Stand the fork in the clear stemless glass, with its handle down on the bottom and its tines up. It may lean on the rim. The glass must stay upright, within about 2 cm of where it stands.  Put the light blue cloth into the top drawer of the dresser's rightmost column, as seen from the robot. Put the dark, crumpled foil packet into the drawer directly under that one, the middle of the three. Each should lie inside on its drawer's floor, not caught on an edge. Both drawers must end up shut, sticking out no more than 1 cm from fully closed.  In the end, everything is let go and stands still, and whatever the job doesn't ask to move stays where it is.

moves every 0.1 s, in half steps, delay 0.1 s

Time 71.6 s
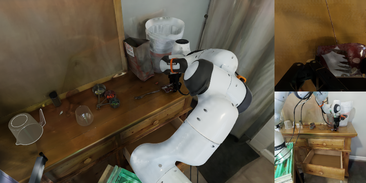C547 R558720456500600500526500404063e563605347

hold
R500478500
R503454500
R508420494
R517394483
R515414482
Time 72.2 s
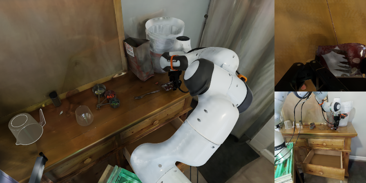C547 R558714456498600500526500404063e563603345

R514446483
R507480485
R502500486
R500506487
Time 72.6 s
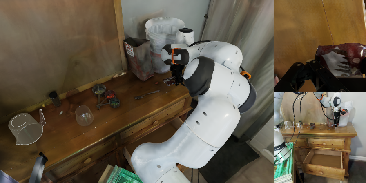C547 R559704456499600500526500404063e561598342

R503504490
R504500493
R505498497
R503496500
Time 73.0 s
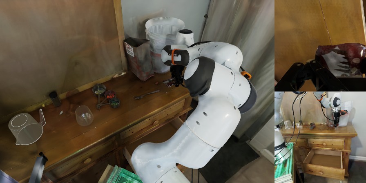C547 R559705454499600499526499404063e561598342

R500496503
R497498503
R499500504
R499500504
